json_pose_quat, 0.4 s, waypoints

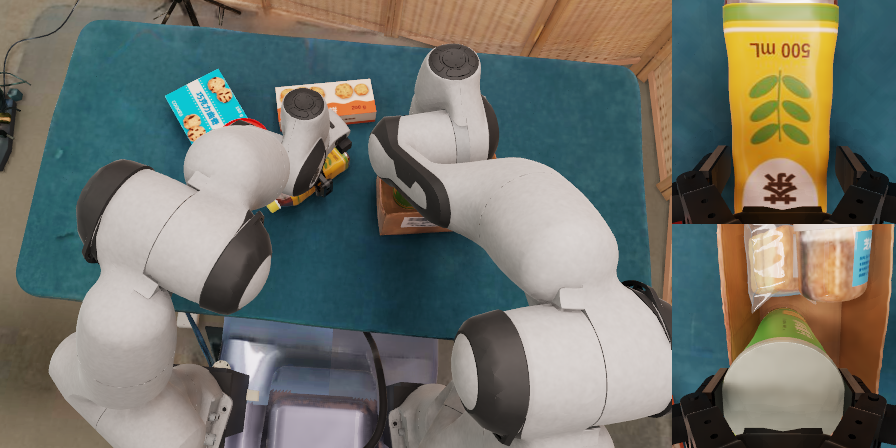R 479 -182 201, 0 -2 -100, -99 -10 0, 69. L 490 46 33, 0 1 -100, -73 -68 -1, 72. Camera 19 -43 1194, 30 2 -95, 8 -100 1
{"right": {"position": [0.479, -0.182, 0.201], "rotation": [0.007, 0.743, -0.669, 0.007], "gripper": 0.069}, "left": {"position": [0.490, 0.046, 0.033], "rotation": [0.005, -0.918, 0.397, 0.005], "gripper": 0.072}}

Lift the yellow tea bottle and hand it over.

{"right": {"position": [0.482, -0.181, 0.196], "rotation": [0.004, 0.748, -0.664, 0.002], "gripper": 0.030}, "left": {"position": [0.497, 0.041, 0.036], "rotation": [0.000, -0.918, 0.397, -0.002], "gripper": 0.012}}
